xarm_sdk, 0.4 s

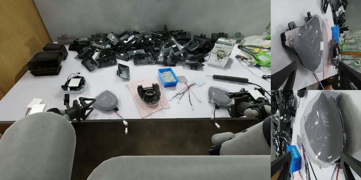R 523 -438 67, 88 8 -48, -45 -23 -86, 76. L 499 280 61, 71 -63 -32, 10 -36 93, 66. Base. Camera 63 59 612, 70 0 -71, 0 -100 0
right.set_servo_cartesian([523.1, -437.6, 67.1, -118.8, -9.8, -79.7])
right.set_gripper_position(721)
left.set_servo_cartesian([499.2, 280.2, 61.3, 108.7, -11.0, 44.4])
left.set_gripper_position(627)
base.move(0.0, 0.0, 0.0)

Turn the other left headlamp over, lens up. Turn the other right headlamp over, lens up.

right.set_servo_cartesian([504.7, -459.0, 62.4, -125.0, -33.1, -69.1])
right.set_gripper_position(734)
left.set_servo_cartesian([505.7, 303.3, 67.1, 115.1, -37.2, 42.5])
left.set_gripper_position(638)
base.move(0.0, 0.0, 0.1)
